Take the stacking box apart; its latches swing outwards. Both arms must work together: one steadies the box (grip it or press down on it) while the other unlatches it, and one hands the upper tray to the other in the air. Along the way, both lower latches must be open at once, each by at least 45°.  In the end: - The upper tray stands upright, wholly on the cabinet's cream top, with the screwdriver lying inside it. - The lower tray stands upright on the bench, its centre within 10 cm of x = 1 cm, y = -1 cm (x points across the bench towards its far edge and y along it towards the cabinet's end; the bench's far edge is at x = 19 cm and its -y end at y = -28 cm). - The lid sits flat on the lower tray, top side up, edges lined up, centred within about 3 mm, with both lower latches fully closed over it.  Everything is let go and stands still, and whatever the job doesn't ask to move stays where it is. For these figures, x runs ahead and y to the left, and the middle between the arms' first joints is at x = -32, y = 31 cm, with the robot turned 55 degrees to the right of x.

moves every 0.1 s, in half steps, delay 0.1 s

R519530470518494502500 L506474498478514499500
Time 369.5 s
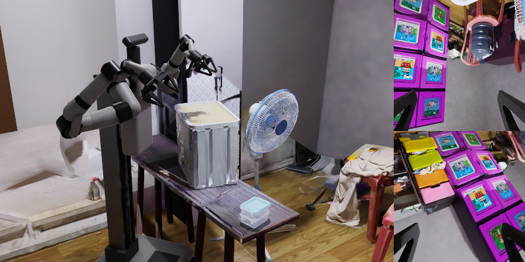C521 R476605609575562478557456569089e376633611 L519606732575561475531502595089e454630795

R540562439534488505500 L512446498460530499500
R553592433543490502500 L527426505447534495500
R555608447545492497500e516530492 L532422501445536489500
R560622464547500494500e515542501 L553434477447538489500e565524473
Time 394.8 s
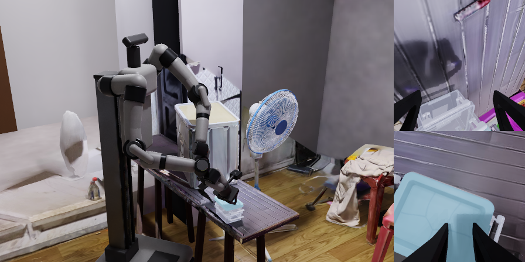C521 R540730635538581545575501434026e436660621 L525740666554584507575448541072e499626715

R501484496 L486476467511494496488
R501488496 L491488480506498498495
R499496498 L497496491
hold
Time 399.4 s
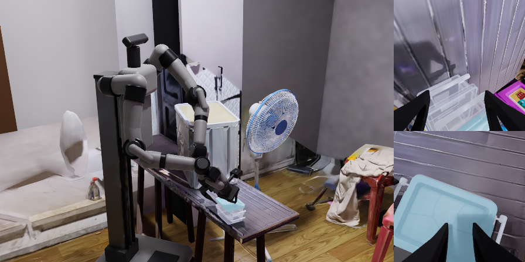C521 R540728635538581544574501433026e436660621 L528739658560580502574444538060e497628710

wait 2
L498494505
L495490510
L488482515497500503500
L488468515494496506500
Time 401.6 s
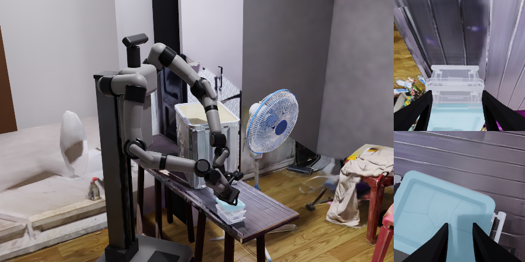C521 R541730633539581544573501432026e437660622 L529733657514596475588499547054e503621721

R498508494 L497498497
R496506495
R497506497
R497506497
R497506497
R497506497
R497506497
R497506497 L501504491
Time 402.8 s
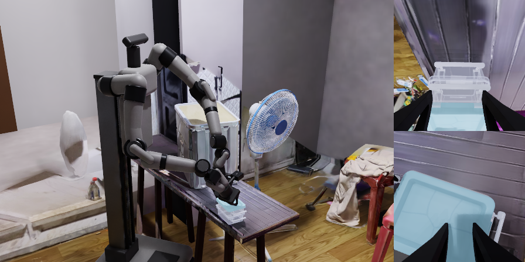C521 R541731633540581543573501432026e437660622 L529734654514596475588500547054e502623718

R496506495 L507502491
R497504497 L505502490
R496506499 L506500487
R496504499 L504498488
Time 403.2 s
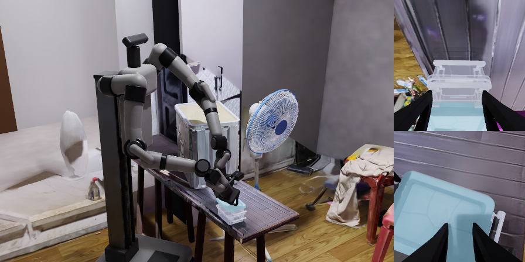C521 R541730633540581543573500431026e437660622 L530735653513596476588500547054e501623716

R494504500 L504498492
R494504502 L504498492498500501476
R496504501 L504498494498500501476
R494504502 L508498497499500498489
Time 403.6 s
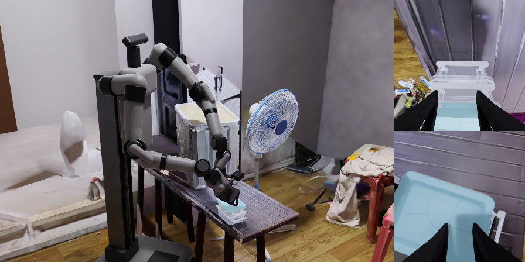C521 R541730632540581542572500431026e437660622 L530735652512596476588501547035e501624715

R496504501 L505498496497500499495
R496504501 L503498497497500499495
R496504501 L503498497499500498495
R496504501 L504498499499500498505
R496504501
R496504501
R496504501
R496504501
R496504501
R496504501
R496504501
R496504501
R496504501
R503496501502500499500
R507490502501498497500
R507484502
R506476504
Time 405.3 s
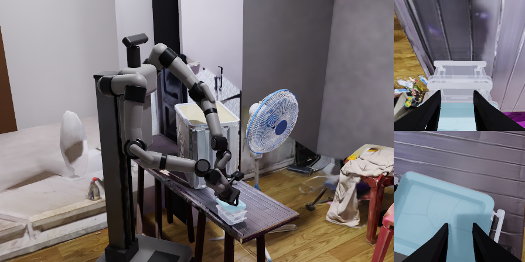C521 R541730632540581542572500431026e437660621 L530735652513596475588501547035e501624715

R506470504 L500496500
R510466505 L499494503
R513458506 L497486503
R513454508 L495482504
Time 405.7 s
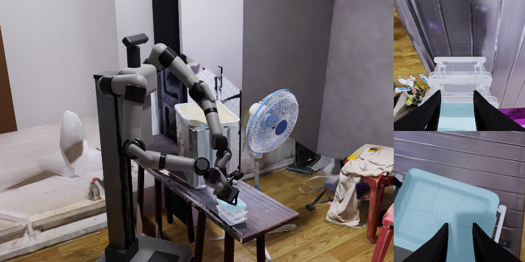C521 R540728631539582541572500431026e435660620 L530733651513596474588501547035e501622715

R509462495499510498500 L498478507
R502476480495524504500 L499478509
R494484470494532506500 L507480519503492501500
R491488463491536510500 L514484529504486501500
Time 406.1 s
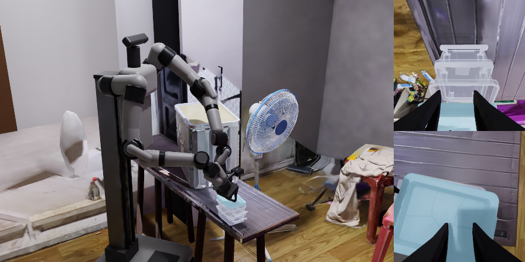C521 R539724629541585534562501422026e434661620 L529728650513595472588502548035e503619718

R495488468492530507500 L530494544504474501500
R504484475494522502500 L537496546503466501500
R518490491497510497500 L532498542503470501500
R531496504499502492500 L520500533501476502500
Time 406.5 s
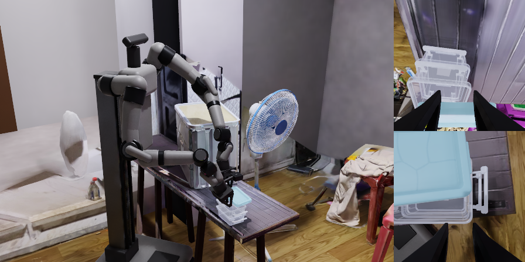C521 R535727624538589523548502412026e433662622 L536727658518596478577501564035e504617723

R527494505500500494500 L508500516501486502500
R525482500499500492500 L499502504
R523478498499500492500 L496502499
R523478498499498492500 L494502502e501508508
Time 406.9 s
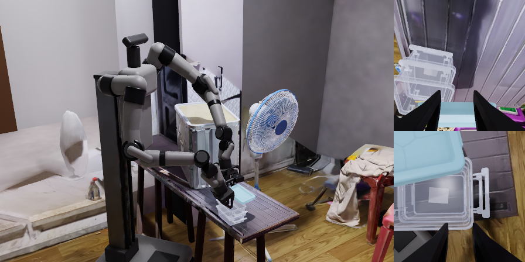C521 R536729624539589523547502412026e434662623 L537726660519596479573501568035e505617725

R523476498499498492500 L495504504e501508508
R521478499500498494500 L495504504
R515484501 L493508511
R513488500 L496504506
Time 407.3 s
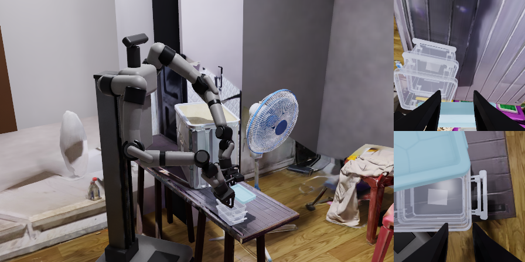C521 R537728624540589523547502412026e434662623 L537725659519596478573502569035e505617725

R507492502 L498504505
R503496501
hold
hold
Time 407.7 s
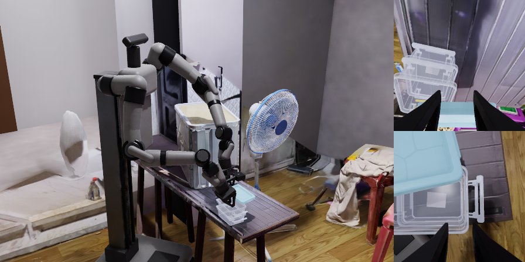C521 R538727624541588523548501412026e435662623 L537726660519596478573501569035e505618726

hold
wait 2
R520516502
R539532503
R536534506
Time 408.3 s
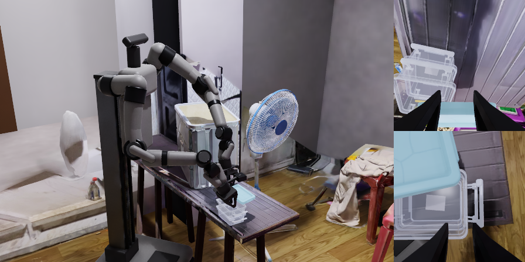C521 R541731625540589524548502412026e438662625 L537726660519596479573501569035e505618726

R528526507
R517524505
R512522504
R509514501
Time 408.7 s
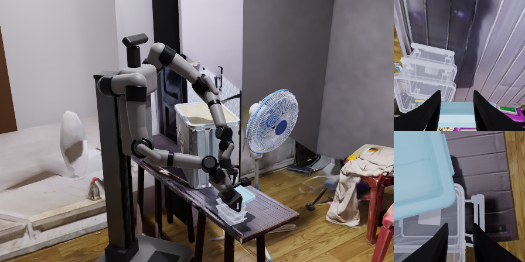C521 R545736626540588524548502412026e444661628 L537726660519596479573501569035e505618726

R508508499
R504502494497502499474
R501502496497502499474
R499502496498500501489
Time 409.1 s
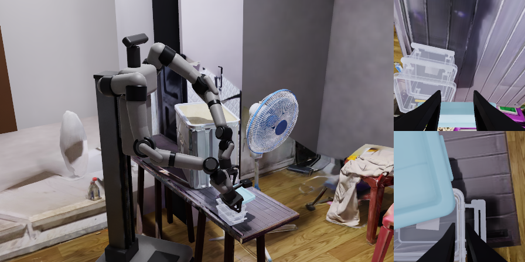C521 R546736627541588524548502412006e446661629 L537726659519596478573501569035e505618726

R499502496498500501494
R499502498498500501494
R499502498498500501494
hold
hold
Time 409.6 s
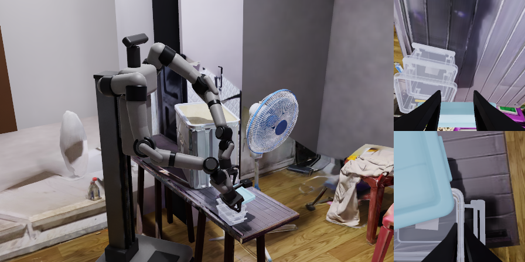C521 R546736627541588524548501412006e446661629 L537726659519596478573501569035e505617726

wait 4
R499498498 L500490506
R497496499503500501494 L499480515
R500488500506500504494 L500474523
R498482501510500505494 L505470528
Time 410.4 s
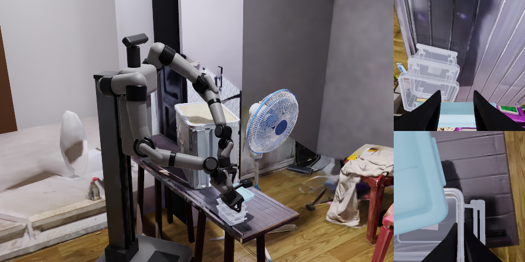C521 R546736626540589523547502412006e446660629 L536723661518596478573502568035e505615729

R503474501512500504494 L503476527
R499476504513500506494 L501478521
R503474501510500503494 L500486517
R504474494 L500492513
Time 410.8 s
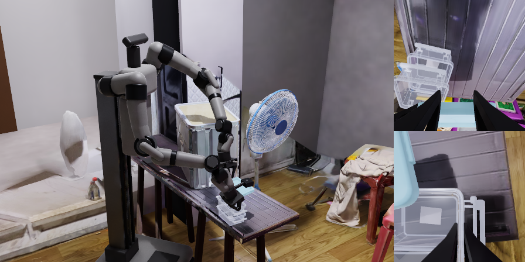C521 R546732625537589527547507412006e447659627 L536718664518596478573502568035e506611733

R503482471 L499498509
R502488451 L498500505
R503488431 L497502503
R504490427 L497502503
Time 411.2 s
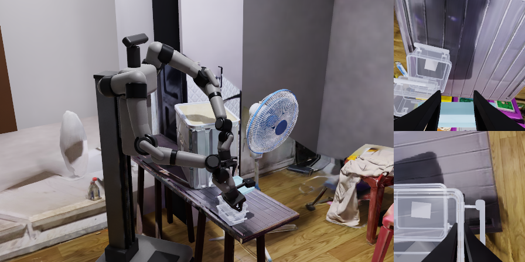C521 R546731615537589527546508412006e448656624 L537718665518596478573501568035e506610733

R509474446504492499494 L497502503
R511460466503486497494
R518438502503476497494
R515428531503470497494
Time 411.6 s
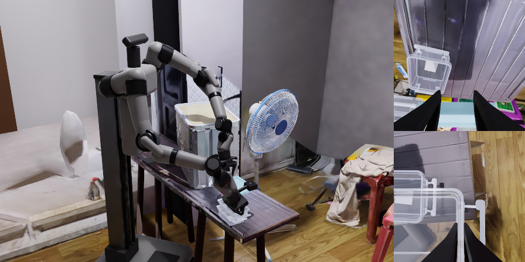C521 R547725606535588531553509416006e450651619 L536718666518596479573501568035e506610733

R509430544501466497494
R501438544501468497494
R493456534500474500494
R493470528500480500494
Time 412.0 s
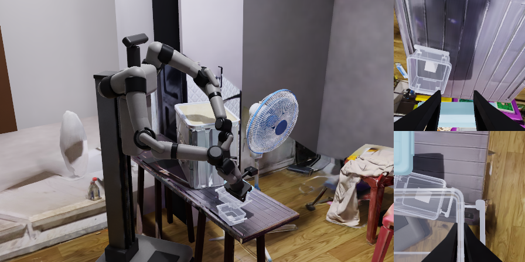C521 R548713614529589536570506428006e449647615 L536718666518596479573501568035e506611733

R496482518503488501494 L495518487500508500500
R500490513504494501494 L489536474500516500500
R500494511 L480550462498522501500
R500494511 L470558456499524503500e489556457
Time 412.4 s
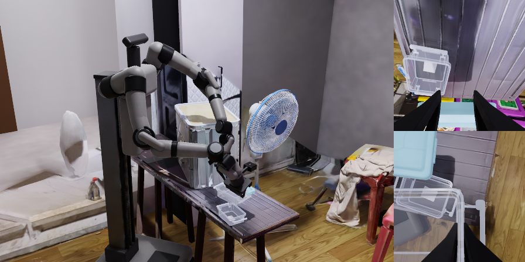C521 R548711615528589537572506431006e448646614 L536723662518596477578500562035e505615728

R499496509 L472560457501524502500
R497496510 L473558454499522503500
R499496509 L477544459499518503500
R499498504 L482532468499514503500
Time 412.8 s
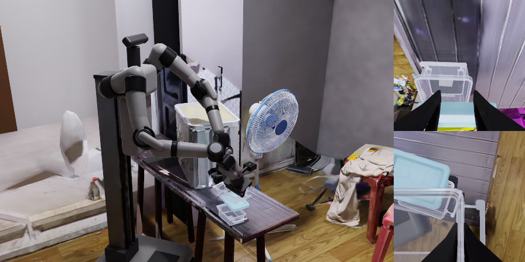C521 R547711615527588538573507432006e448646614 L532734655515596476587499549035e502623720

R499498504 L491514482498506501500
L497504492
L496500495
hold
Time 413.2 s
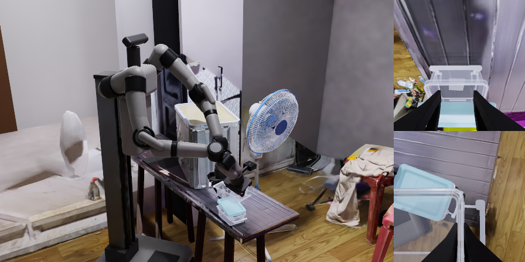C521 R547711616527588539573507432006e448646614 L531736653513596475589500546035e500626716

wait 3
L503516497
L503530497
L499532496
L492526490
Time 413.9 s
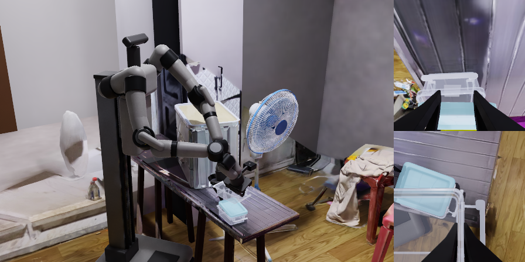C521 R547711616527588539573507432006e448646613 L532741654514596476588499547035e499629713

L495520491
L496518495
L494514496
L495512498
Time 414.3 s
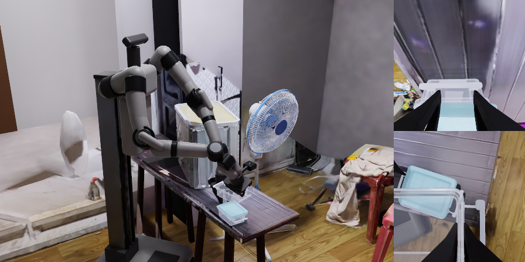C521 R547711616527588539573507432006e448646613 L532743652514596475588499547035e497631710

L494512500
L491512503
L488510502499500503514
L488508502499500503507
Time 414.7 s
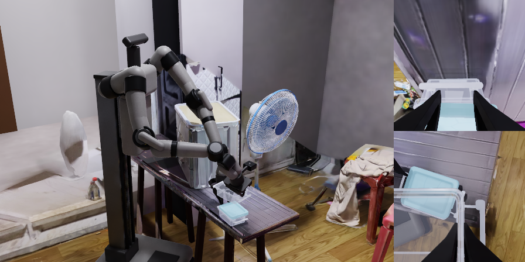C521 R547711616527588539573507432006e448646613 L532744652514596475588500547039e496632709

L495504504
L500500500
hold
hold
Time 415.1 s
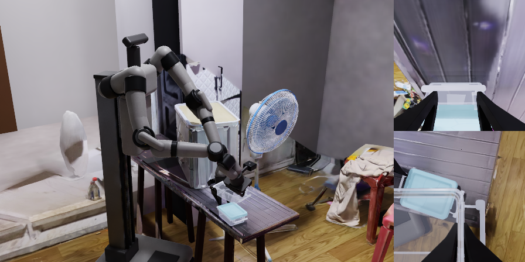C521 R547711616527588539573507432006e448646613 L531745652514596474588500547042e497632710

hold
L499496503
L498492505
L494480513
L499468522
L515432524498490494500
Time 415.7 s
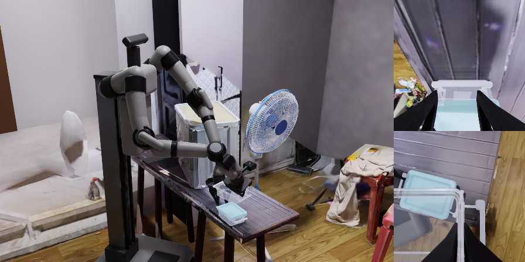C521 R547711616527588539573507432006e448646613 L528741652512595472589503546042e499628716

L532404525494480489500
L549376525489476487494
L554364528486472486494
L552364526488472485494e510430596
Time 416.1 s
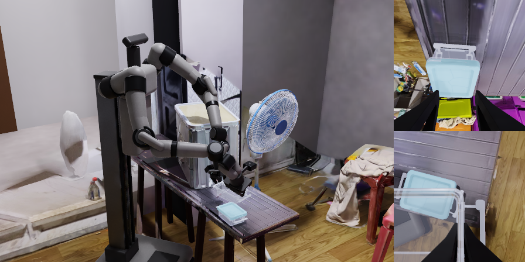C521 R547711616527588539573507432006e448646613 L533718655522592468580502560036e505616731

L548366521488472485500e501440589
L530414488490478491500
L511466460494486494500
L494494424494490494500
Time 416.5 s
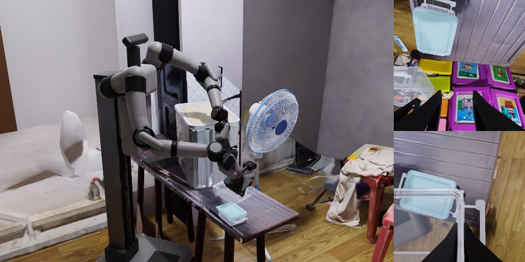C521 R547711616527588539573507432006e448646613 L540700654535588467570500572034e506608740

L482506411494492496500
L484508425496494499500
L492504446496494499500
L501500472e498522488
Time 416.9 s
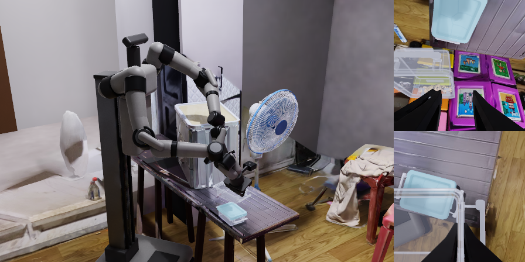C521 R547711616527588539573507432006e448646613 L536701639537586464567501574034e506613733

L504500492e500514500
L504500501
L503500503
L503500503
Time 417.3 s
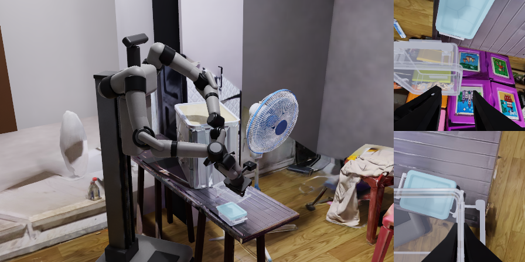C521 R547711616527588539573507432006e448646613 L537701637538585464566502575034e506615731

L503500503
hold
hold
hold
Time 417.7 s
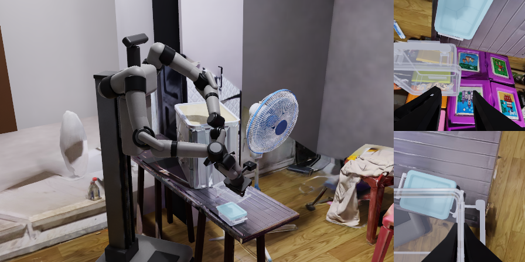C521 R547711616527588539573507432006e448646613 L537701638538585465566502575034e506616731

hold
L507516495500502500500
L515532488
L514540486500502500500
L505536479501504502500
L502524480
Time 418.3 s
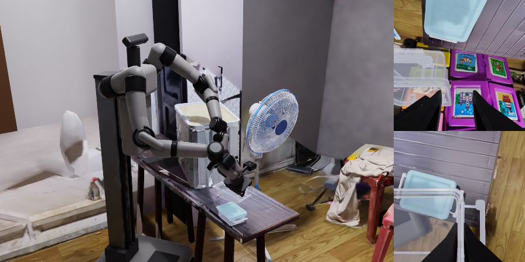C521 R547711616527588539573507432006e448646613 L541708637539585466566499575034e505619728

L503516484
L498508488498502501487
L495502493498502501487
L496498495498502501494
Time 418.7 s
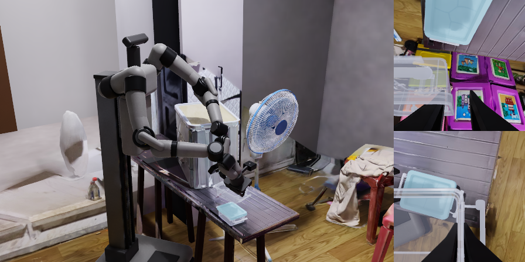C521 R547711616527588539573507432006e448646614 L541710635539585465567500574020e505621725

L499498496
hold
L499500496
L499500496498500501480
L500500500500500500480
